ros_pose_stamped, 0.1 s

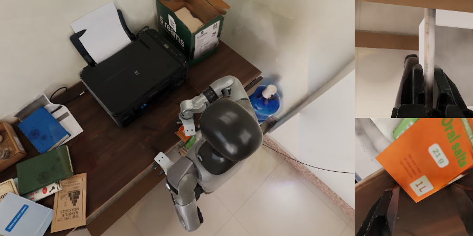R 210 -50 12, 0 0 -100, 42 91 0, 56. L 113 130 -65, 46 -2 -89, 14 -99 9, 7. Camera -69 200 896, 34 -25 -91, -58 -81 0
right_pose: {position: {x: 0.2099, y: -0.0504, z: 0.0124}, orientation: {x: -0.215, y: -0.977, z: 0.001, w: 0.001}}
right_gripper: {position: 0.0558}
left_pose: {position: {x: 0.1127, y: 0.1299, z: -0.0652}, orientation: {x: 0.968, y: 0.078, z: 0.235, w: 0.028}}
left_gripper: {position: 0.0065}

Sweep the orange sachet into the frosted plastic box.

right_pose: {position: {x: 0.1914, y: -0.0354, z: 0.0115}, orientation: {x: -0.210, y: -0.978, z: -0.002, w: 0.008}}
right_gripper: {position: 0.0560}
left_pose: {position: {x: 0.1125, y: 0.1300, z: -0.0652}, orientation: {x: 0.968, y: 0.078, z: 0.235, w: 0.028}}
left_gripper: {position: 0.0000}
